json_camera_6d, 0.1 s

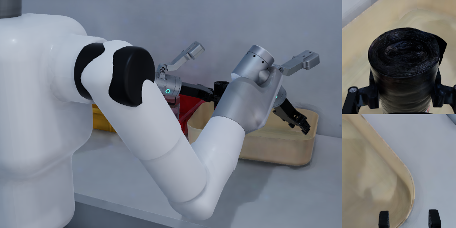R 320 29 1186, 57 50 66, 55 36 -75, 36. L 140 -50 1341, 91 18 38, 30 35 -89, 40. Camera 588, 0 -93 -36
{"right": {"position": [0.320, 0.029, 1.186], "rotation": [0.607, -0.791, 0.073, 0.555, 0.356, -0.752], "gripper": 0.036}, "left": {"position": [0.140, -0.050, 1.341], "rotation": [0.286, -0.922, -0.261, 0.301, 0.345, -0.889], "gripper": 0.040}}

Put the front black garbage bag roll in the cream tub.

{"right": {"position": [0.321, 0.030, 1.183], "rotation": [0.602, -0.795, 0.077, 0.554, 0.346, -0.757], "gripper": 0.036}, "left": {"position": [0.139, -0.040, 1.345], "rotation": [0.294, -0.919, -0.261, 0.299, 0.348, -0.888], "gripper": 0.000}}
